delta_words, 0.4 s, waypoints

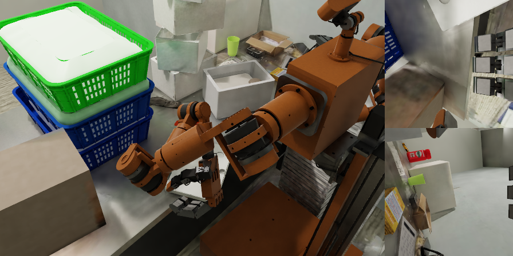R 557 829 1410, -62 35 71, -63 32 -71, 114, tips -129 -30 147, -227 -163 111, -204 -195 108, -176 -221 96. L -63 912 687, -98 13 14, 15 98 14, 58, tips -133 55 132, -151 122 129, -127 150 128, -101 174 116. Camera 1049, 0 67 75, 100 0 0

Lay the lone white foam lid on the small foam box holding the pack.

R right 0i500500500r501500501 L right 45 down 68 away 4 tipnear 2 cw 29 tipleft 11 open 1i499501500m498502500r499501500
